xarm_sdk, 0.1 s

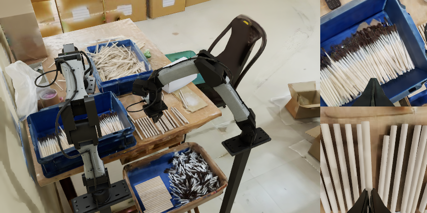R 290 -14 37, 2 3 -100, 4 -100 -2, 5. L 314 268 271, 36 -17 -91, -43 -90 0, 0. Camera -587 363 981, 68 -31 -67, -42 -91 0
right.set_servo_cartesian([290.0, -14.2, 36.6, -178.6, -1.2, 2.3])
right.set_gripper_position(46)
left.set_servo_cartesian([314.2, 268.1, 271.3, -180.0, -23.8, -25.3])
left.set_gripper_position(0)

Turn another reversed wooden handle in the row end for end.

right.set_servo_cartesian([291.9, -13.4, 30.0, -179.1, -1.1, 1.9])
right.set_gripper_position(0)
left.set_servo_cartesian([314.0, 267.8, 271.3, -180.0, -23.8, -25.3])
